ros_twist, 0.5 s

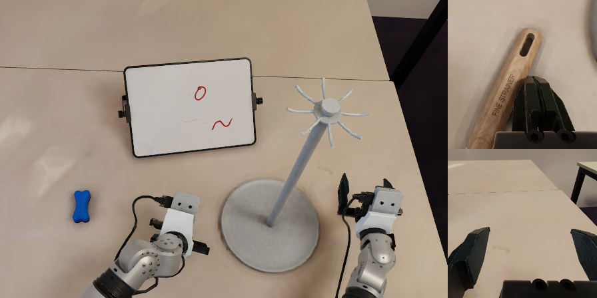R 430 -366 108, 99 -10 -10, -11 -99 -3, 82. L 364 -8 11, 58 -19 -79, -27 -96 3, 0. Camera 10 22 917, 51 -11 -85, -3 -99 11

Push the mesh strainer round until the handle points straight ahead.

right_twist: {linear: {x: 0.000, y: 0.000, z: 0.000}, angular: {x: 0.00, y: 0.00, z: 0.00}}
right_gripper: {position: 0.082}
left_twist: {linear: {x: 0.067, y: 0.094, z: 0.000}, angular: {x: 0.00, y: 0.02, z: 0.30}}
left_gripper: {position: 0.000}
